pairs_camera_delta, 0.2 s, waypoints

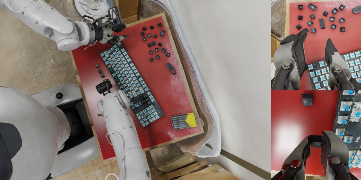R -70 70 999, 2 7 100, 85 -52 2, 14. L -48 -238 875, 79 -18 58, 28 96 -8, 23. Camera 1068, 0 -7 -100

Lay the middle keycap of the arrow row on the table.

R: position x=-50 y=-6 z=+14 rotation rx=-0.1 ry=-0.4 rz=+0.1 grip=-14 | L: position x=+0 y=+0 z=+0 grip=-1
